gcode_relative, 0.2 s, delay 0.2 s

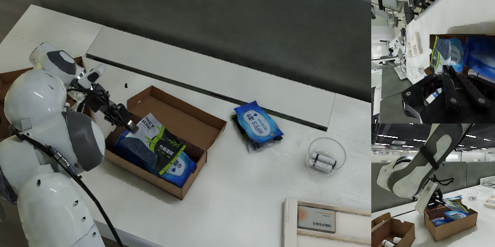R 513 197 168, -15 -84 -53, 11 51 -85, 3. Camera -11 -160 1253, 47 17 -86, 34 -94 0

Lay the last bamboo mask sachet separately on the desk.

G91 G1 X0.1 Y-0.6 Z0.6 A-0.1 B-0.1 C0.1 S0.2
